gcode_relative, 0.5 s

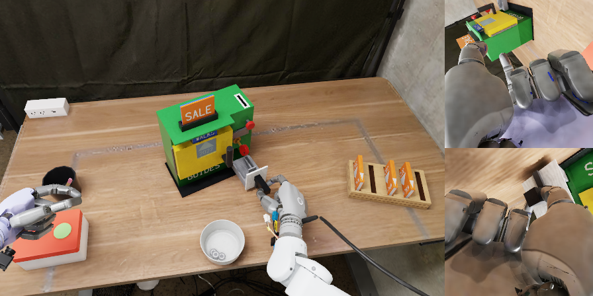R 524 -118 65, 66 35 -67, -47 88 0, 15, tips -59 -148 228, -57 -174 229, -30 -142 132, -9 -145 129, 10 -152 121. L 445 328 268, 8 -95 -31, 78 26 -57, 24, tips -55 155 215, -53 188 216, -24 157 120, -4 160 116, 15 165 107. Camera 35 94 876, 62 -11 -77, -18 -98 0

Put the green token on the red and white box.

T1 G91 G1 X10.5 Y2.9 Z-0.5 A0.0 B0.1 C0.0 S0.0
T2 G91 G1 X0.0 Y0.0 Z0.0 A0.0 B0.0 C0.0 S27.0
